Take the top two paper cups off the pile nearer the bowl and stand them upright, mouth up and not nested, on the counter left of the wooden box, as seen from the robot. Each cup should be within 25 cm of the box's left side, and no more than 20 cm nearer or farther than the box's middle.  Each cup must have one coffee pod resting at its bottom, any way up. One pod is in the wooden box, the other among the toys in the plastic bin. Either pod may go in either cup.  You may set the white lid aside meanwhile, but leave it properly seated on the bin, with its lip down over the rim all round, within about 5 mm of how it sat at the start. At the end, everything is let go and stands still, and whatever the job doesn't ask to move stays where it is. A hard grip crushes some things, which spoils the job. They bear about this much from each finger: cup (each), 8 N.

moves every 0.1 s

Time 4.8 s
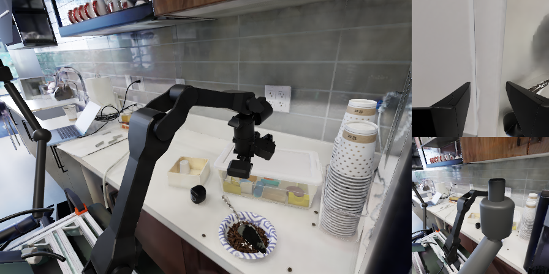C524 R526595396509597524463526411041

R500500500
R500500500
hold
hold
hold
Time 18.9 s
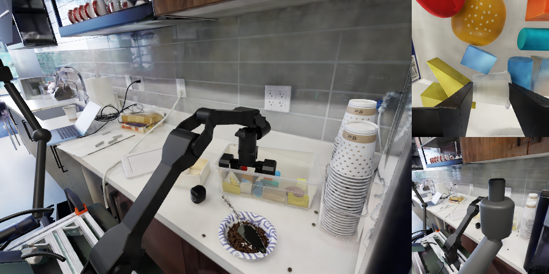C524 R529614404500600504592501462035

R501479501504500498500
R501472502506500498500
R500463502508500497500
R500457502509500496500
R498454500511502496500
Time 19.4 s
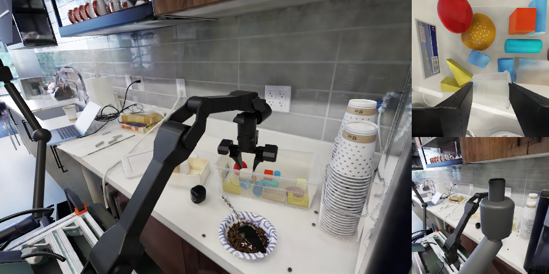C524 R529598405505599516592502461035

R496454498512505496500
R491461493513510497500
R488467490515515499500
R482479486516521502500
R479487484516526504500
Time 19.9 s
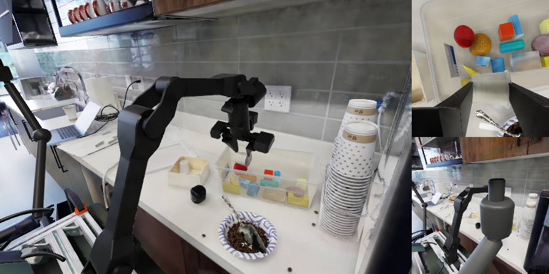C524 R523582400514592536579511440035

R477493481516529506500
R476494481517529507500
R474498480517528508500
R474501479518528509500
R474506479518527510500
